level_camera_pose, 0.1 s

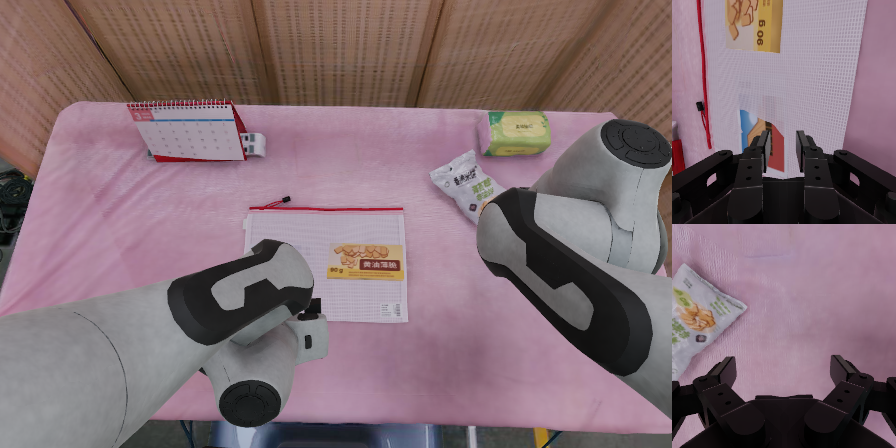R 306 686 232, 0 100 -1, -1 -1 -100, 85. L -98 784 166, -1 83 56, 4 56 -83, 25. Camera 850, 0 93 37, 100 0 0
R577672308500600499499499400085 L475696292499583556504556417025

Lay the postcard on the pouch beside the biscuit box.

R577672308500600500499500400085 L473679291497581558503558419025
